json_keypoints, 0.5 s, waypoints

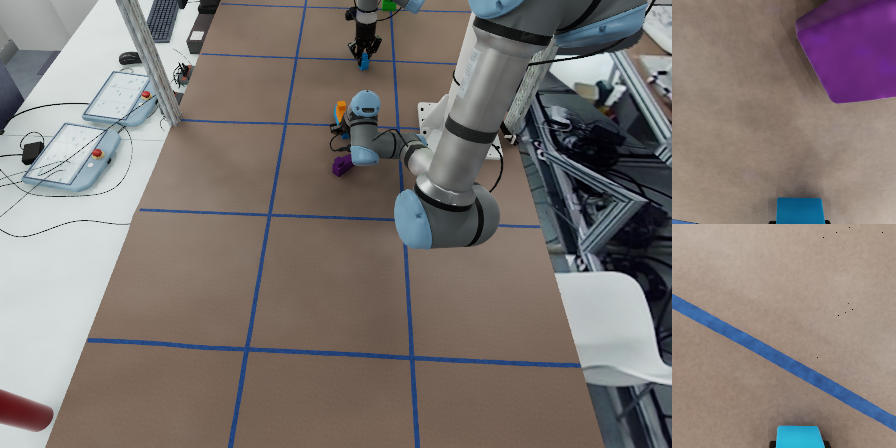R 324 -352 26, 0 0 -100, -89 -46 0, 32. L 383 47 25, 17 -55 -82, 95 30 0, 32. Camera 384 1103 993, 2 -57 -82, -100 -4 1
{"right": {"points": [324.0, -351.4, 146.1, 347.2, -339.8, 26.1, 301.3, -363.4, 26.1]}, "left": {"points": [363.1, 112.7, 123.1, 408.1, 54.6, 24.8, 358.7, 39.0, 25.0]}}

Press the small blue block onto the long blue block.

{"right": {"points": [329.5, -334.9, 219.7, 338.6, -330.5, 99.7, 320.8, -339.6, 99.7]}, "left": {"points": [363.3, 112.8, 123.2, 393.1, 50.0, 24.9, 374.0, 44.0, 25.0]}}
